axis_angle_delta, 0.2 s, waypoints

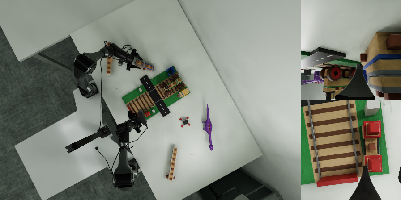R 196 -34 93, 33 0 -94, -6 -100 -2, 43. L 376 294 47, 53 -55 -65, 72 70 0, 55. Camera 294 -5 1331, 2 4 -100, 88 -47 0

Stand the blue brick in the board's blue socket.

right position: -0.1 0.3 -1.7; rotation: -0.63 -0.38 0.68 1.7; gripper: 4.3
left position: 0.1 0.1 0.1; rotation: 0.62 -0.74 -0.27 0.4; gripper: 5.2
